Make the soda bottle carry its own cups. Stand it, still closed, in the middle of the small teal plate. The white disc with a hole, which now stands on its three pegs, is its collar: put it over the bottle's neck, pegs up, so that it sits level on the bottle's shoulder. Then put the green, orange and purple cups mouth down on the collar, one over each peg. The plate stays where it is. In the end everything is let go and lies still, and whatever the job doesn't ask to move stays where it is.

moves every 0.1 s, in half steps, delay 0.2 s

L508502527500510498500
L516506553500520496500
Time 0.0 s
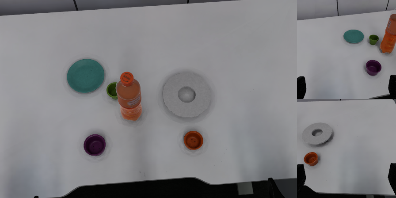C569 R578676276488550586599504512099 L435674269510548587599499489099

L541518589502532494500
L562528613502538494500
L587538617504540494500
L606542610508540495500
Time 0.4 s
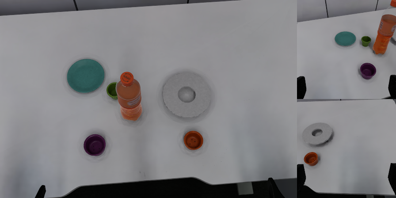C569 R578676276488550586599504512099 L439676278522548585597497477099

L617542601510534497500
L619538597514530499500
L615534601514520499500
L610532607514516497500
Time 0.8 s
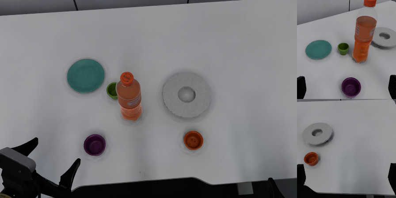C569 R578676276488550586599504512099 L459685297544546577588496453099

L596528604512510495500
L589518597513508491500
L571516574511508493500
L556512556509506493500
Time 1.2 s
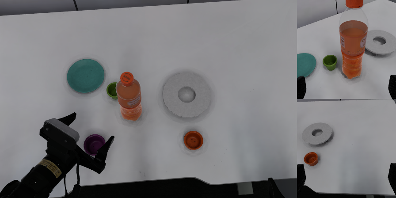C569 R578676276488550586599504512099 L473693311548545575585500447099

L538506531506504494500
L523498516504502496500
L512492507
L508492507
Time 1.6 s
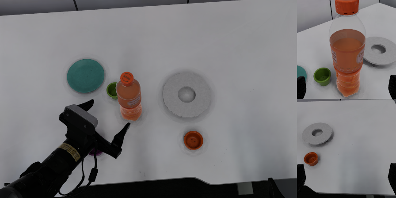C569 R578676276488550586599504512099 L481696319551542575583500444099

L506492506
L506494506
L504494506
L502496504
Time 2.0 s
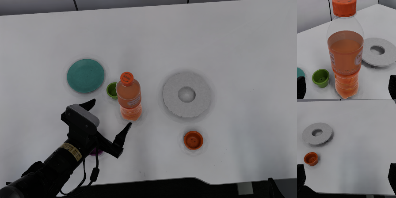C569 R578676276488550586599504512099 L482696320551541575583499444099

hold
hold
hold
hold
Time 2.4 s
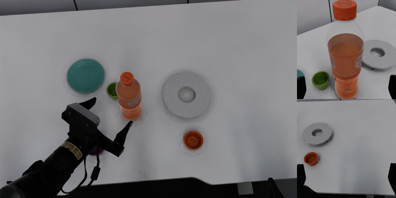C569 R578676276488550586599504512099 L482695320551541576583499444099

R497502514494500506500 L511508517
R492502527487502511500 L521516536
R486506551479506516500 L536526557
R481506571474508520500 L543530569502500498500
R473510586470510524500 L539530565502500498487
R467514594468512526500 L534524557502500498487
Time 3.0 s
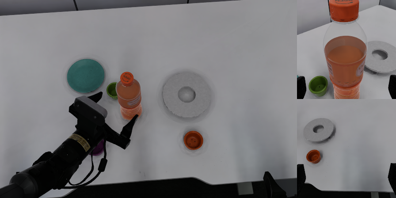C569 R576678282486559579599511509099 L487699328551541576583499444099

R461516597468514526494 L523516540500500498489
R459518597470516524494 L516512529500500500495
R455524595470520522492 L507506515500500500493
R457530595471522518495 L500502506500500500495
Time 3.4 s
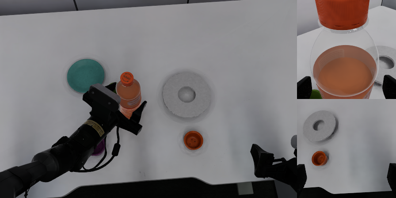C569 R570683296482573565597526498094 L493703336552540576583499444083

R457534593469522514493 L496500502500500500465
R455538591469522512495 L496500502500500500467
R453542587467524510492 L498498502500500500481
R451544585467526510494 L498500502502500500487
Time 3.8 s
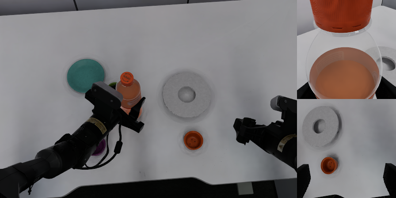C569 R563690310483584551593531480085 L493704337551540576583499444060

R450546580465530505491 L498500500502500500487
R448546578466530503494 L500498500500500500487
R447552568462534501494
R447554562458534497500
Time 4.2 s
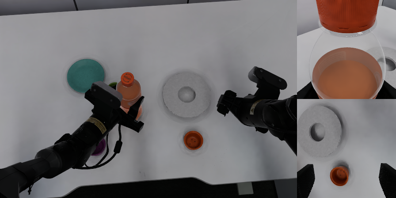C569 R555698321485592537588529463076 L493704337551540576583499444060

R452554553460534493500 L500486500
R455552543463534491500 L500472500
R464548529469530490500 L498458498
R468544520473526490500 L498446498
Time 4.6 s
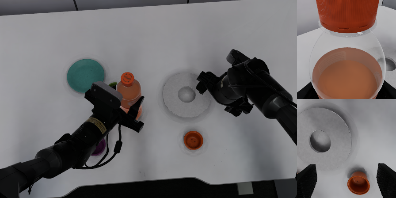C569 R546707332492598518580517442071 L493703337551540576583499444060

R479536512479520490500 L491422509504496498490
R483530509485516491500 L484398523508492495490
R494516504490510493500 L456388553513484493490
R500506502496504496500 L428388579517476491490
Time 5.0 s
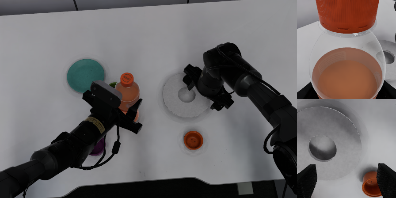C569 R540715336498600504571504430071 L491702335549548573583499445060

L405408593517470491490
R504498502 L399428595515470491490
L399446595515470491490
R504498502 L403460595515472493490
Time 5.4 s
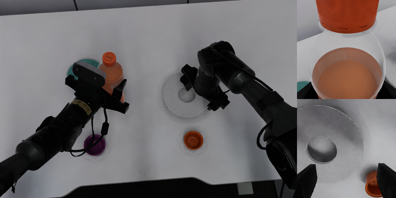C569 R539716336499600502570502428071 L477694347538547580591500458060

L411476588512474495490
L418486580512476495490
L441498560512482497490
L461508541512488497490
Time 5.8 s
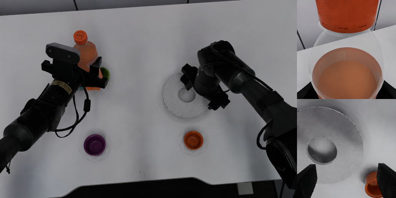C569 R539716336500600502570502428071 L463695359527545585596498471060

L484482529516494497490
L498458522518496495490
L501454516516498495490
L499454514514498495490
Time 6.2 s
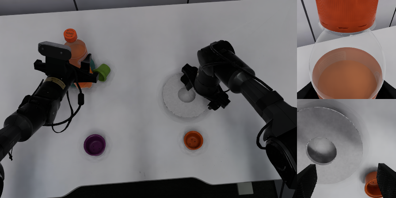C569 R540716336500600502570501428071 L456702364521547586597499477060

L501454514514498497490
L503454514514498497490
L501458512512498497490
L501462510512500497490
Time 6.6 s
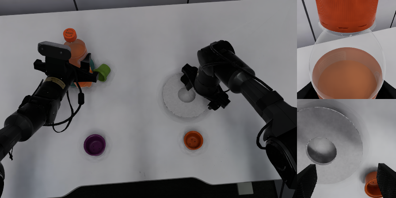C569 R540716336500600502570501428071 L455702364520546587597499477060

L502470506508500497490
L502478504506500498490
L502486502
L502494500
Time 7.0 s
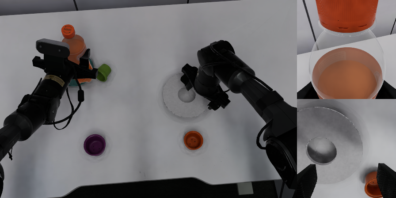C569 R540716336500600502570501428071 L456698366520542589598499478060

hold
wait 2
R480500504501484510500 L490490505500494500490
R461502507503466518500 L479480510500488500490
R431498517512438531500 L460476521500486500490
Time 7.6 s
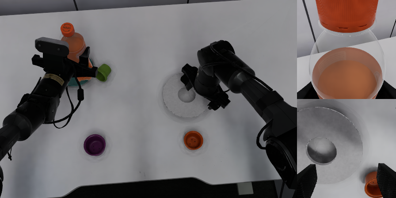C569 R540716336500600502570501429071 L455697366520541589598499478060

R406494523519420542500 L446480528498486500490
R393490536531410546500 L448492524496492500490
R389486542539408547500 L450502520496496500490
R384486547547410542495 L471510510
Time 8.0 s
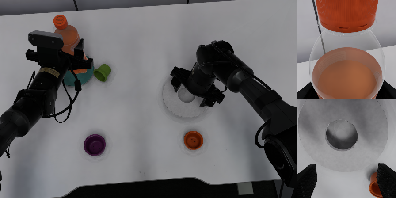C569 R528716338480598503590519461071 L449692370514539591599499485060

R382486551555412538495 L488516505
R379492557562418535495 L494520502494500502490
R375496559566420531500 L496520500494498502490
R375504563570426525500 L496520500494498502490
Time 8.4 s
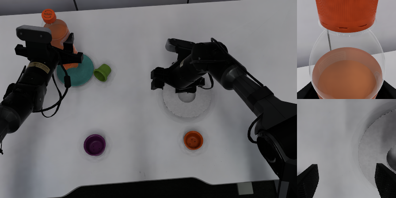C569 R511716345455589510589543515066 L446690372514538591599499486060

R375508563575432522500 L496520500494500502490
R389512560573442516500 L498518500
R404514555567452511500 L498512500
R428510545556466508500 L500504500
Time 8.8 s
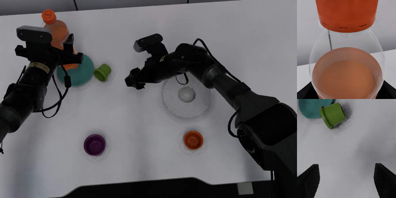C569 R493720353440578517570541558065 L445692372513540591599499486060

R445504538544476505500
R468496526528488504500
R485490517516496503500
R493488512510500503500
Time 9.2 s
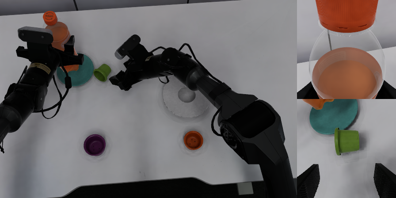C569 R481724360432570524553523582065 L446693371514541590599499486060

R495488510506502502500
R495488510506502502500
R495488508506502502500
R497490508
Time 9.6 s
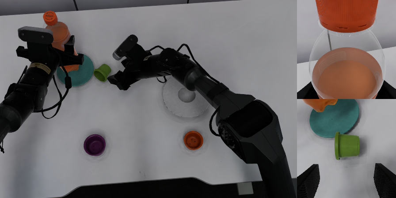C569 R481724360432569524552522583065 L446693371514541590599499486060

R498494504
R500494502
R500496500
hold
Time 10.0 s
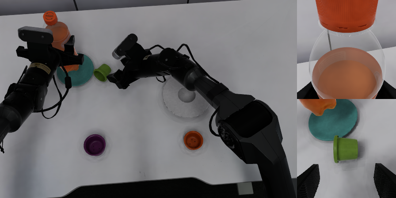C569 R481723361432568526552521583065 L446693371514541590599499486060

hold
R486510505
R471522512
R454538519500502502500
R448556520
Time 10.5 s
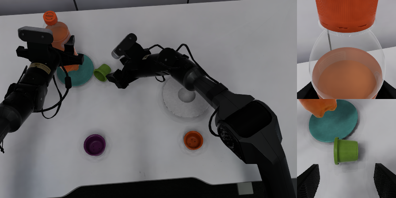C569 R478723362431567527552520583065 L446693371514541590599499486060

R455556517498502498492
R463548515498502498492
R475534512498502498494
R483526509
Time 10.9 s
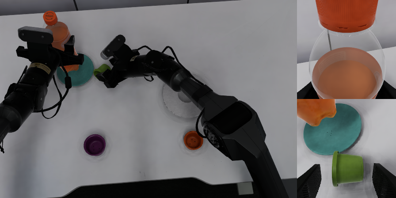C569 R470730365431567527552520583057 L446693371514541590599499486060

R494520504498502498495
R500516500498500498495
R502512498
R502510500
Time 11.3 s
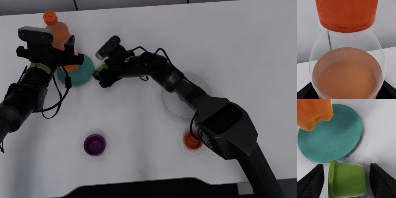C569 R468732366431567528553520582051 L446693371514541590599499486060

R502512500
R502510500
R502510498498500498478
R502506498498500498478
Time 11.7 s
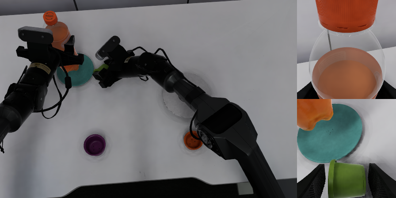C569 R468733366431567528553520583051 L446693371514541590599499486060

R502504498498500500489
R500504498498500500493
R500502498498500500493
R500502498498500500493
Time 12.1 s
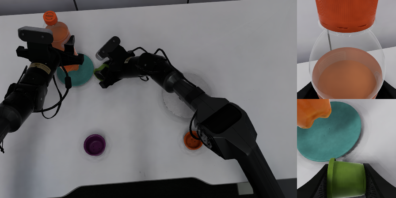C569 R468733366432567528553520582037 L446693371514541590599499486060

hold
hold
R502488498
R502472498
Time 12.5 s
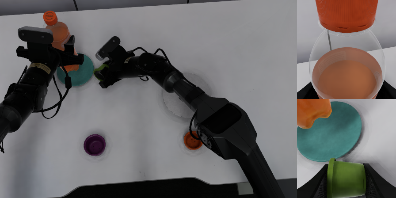C569 R468733366431567528553520582037 L446693371514541590599499486060

R525460486500492496490
R546446475502486494490
R580450448501478490490
R607462432499474486490
